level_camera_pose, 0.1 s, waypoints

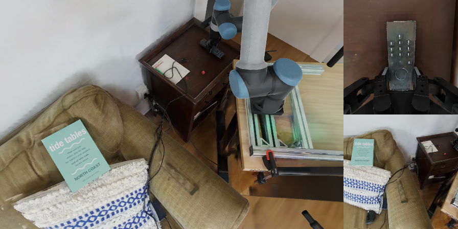R 248 984 957, 1 100 1, 72 -1 69, 40. Camera 1165, 0 89 46, 100 0 0
R562746489501600501572499569040

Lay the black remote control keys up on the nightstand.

R562748489501600501572499569000
